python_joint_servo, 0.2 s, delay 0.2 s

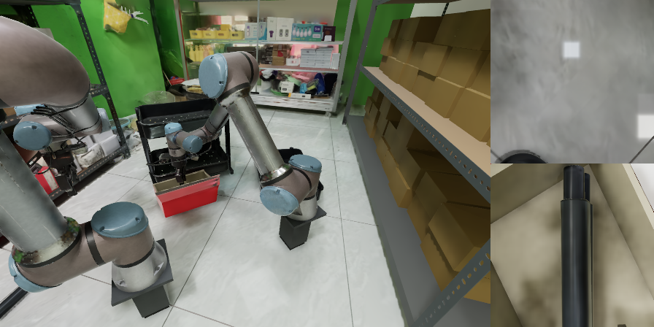R joints 115 -53 105 -142 -90 140, 481 73 138, 0 0 -100, 91 -41 0, 43. L joints 97 -97 129 -121 -91 -82, 360 476 321, 0 -1 -100, -100 0 0, 87. Camera -499 191 835, 76 -38 -53, -44 -90 0
right.servo_j([2.008, -0.932, 1.841, -2.485, -1.569, 2.442])
right.gripper.move(0.043)
left.servo_j([1.694, -1.698, 2.251, -2.118, -1.583, -1.437])
left.gripper.move(0.087)

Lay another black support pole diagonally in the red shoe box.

right.servo_j([2.008, -0.960, 1.836, -2.456, -1.569, 2.441])
right.gripper.move(0.042)
left.gripper.move(0.088)
